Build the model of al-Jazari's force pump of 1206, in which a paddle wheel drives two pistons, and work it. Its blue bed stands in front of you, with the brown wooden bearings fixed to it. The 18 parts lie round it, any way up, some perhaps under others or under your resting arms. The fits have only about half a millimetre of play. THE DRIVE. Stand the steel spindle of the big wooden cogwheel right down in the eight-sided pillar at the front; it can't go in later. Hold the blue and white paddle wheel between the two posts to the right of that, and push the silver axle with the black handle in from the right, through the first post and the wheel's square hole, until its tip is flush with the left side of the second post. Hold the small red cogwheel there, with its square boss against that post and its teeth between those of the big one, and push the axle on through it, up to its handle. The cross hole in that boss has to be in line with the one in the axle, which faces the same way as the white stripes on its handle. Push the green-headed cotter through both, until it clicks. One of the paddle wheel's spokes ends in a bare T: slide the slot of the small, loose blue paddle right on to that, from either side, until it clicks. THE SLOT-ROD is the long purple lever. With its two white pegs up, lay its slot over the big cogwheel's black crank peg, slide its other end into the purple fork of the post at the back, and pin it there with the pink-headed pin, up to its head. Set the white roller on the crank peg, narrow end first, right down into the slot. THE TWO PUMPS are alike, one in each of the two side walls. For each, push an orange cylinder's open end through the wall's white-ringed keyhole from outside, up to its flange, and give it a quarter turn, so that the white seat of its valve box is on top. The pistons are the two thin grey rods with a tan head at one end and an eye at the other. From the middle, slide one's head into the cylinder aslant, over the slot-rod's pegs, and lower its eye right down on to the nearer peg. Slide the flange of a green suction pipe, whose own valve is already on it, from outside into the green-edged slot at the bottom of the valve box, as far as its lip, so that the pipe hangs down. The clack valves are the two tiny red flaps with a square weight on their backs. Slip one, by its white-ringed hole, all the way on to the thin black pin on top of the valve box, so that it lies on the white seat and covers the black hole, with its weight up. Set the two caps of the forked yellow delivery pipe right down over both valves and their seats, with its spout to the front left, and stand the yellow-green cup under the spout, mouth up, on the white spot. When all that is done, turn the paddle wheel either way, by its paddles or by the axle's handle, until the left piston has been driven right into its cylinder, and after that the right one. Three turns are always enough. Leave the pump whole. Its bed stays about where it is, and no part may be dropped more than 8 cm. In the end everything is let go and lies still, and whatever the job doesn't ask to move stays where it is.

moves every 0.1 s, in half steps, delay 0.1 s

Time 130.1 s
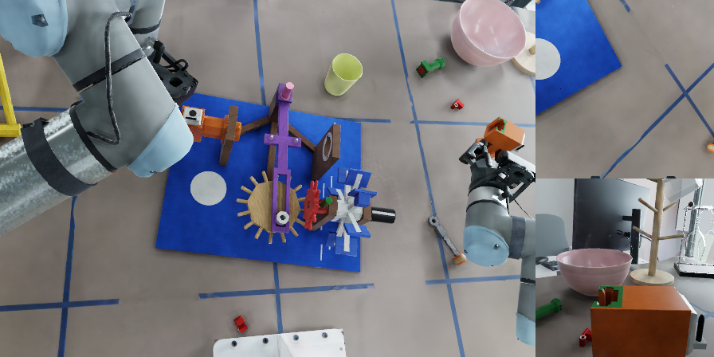C567 R672686353544528585589498455039 L464652317480595474440467427058

R496512502506496502490 L339514341524554484500
R496506502 L341516341524552482500
R498502500 L349520343524550482500
L355524345524546480500
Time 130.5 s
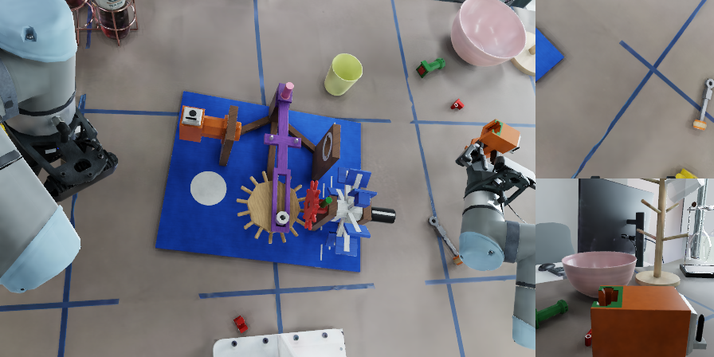C567 R671687353542527587590500456039 L447654300482597486425478438058

L361530347522544480500
L363538349522540480500
L373548353520536480500
L381558358520532480500
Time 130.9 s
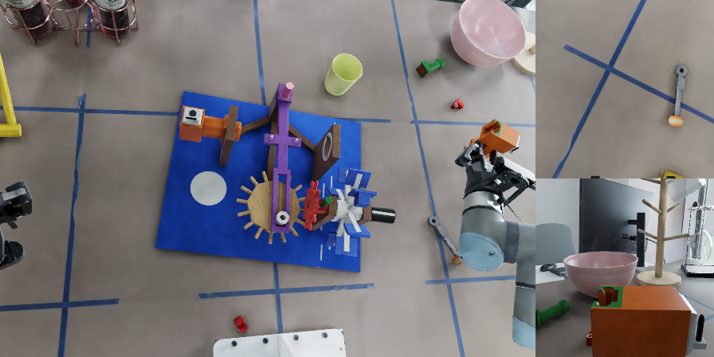C567 R671687353542527587590500456039 L429659282489599499413490452058

L397576368514524484500
L408594376510514490500
L432600397506508494500
L452604417
